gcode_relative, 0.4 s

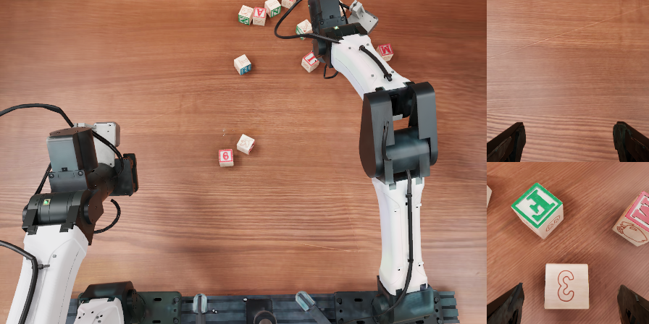R 573 -222 36, 46 -44 -78, -67 -74 2, 68. L 266 265 139, 55 1 -84, 3 -100 1, 60. Camera 29 16 876, 31 1 -95, 0 -100 -1

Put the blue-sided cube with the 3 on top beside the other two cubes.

T1 G91 G1 X4.7 Y-3.7 Z-7.7 A0.0 B0.0 C0.0 S66.4
T2 G91 G1 X0.0 Y0.0 Z0.0 A0.0 B0.0 C0.0 S60.4
